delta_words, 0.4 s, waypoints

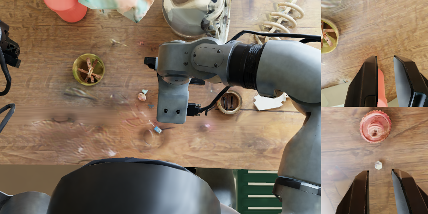R 19 673 86, -1 100 -2, -99 -1 11, 17. L -249 563 115, 0 100 -1, -93 0 36, 14. Camera 705, -1 100 4, 100 1 0

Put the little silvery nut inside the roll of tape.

R right 2 down 21 away 4 tipaway 1 ccw 1 tipright 1 open 1 L right 0 tipaway 0 open 1
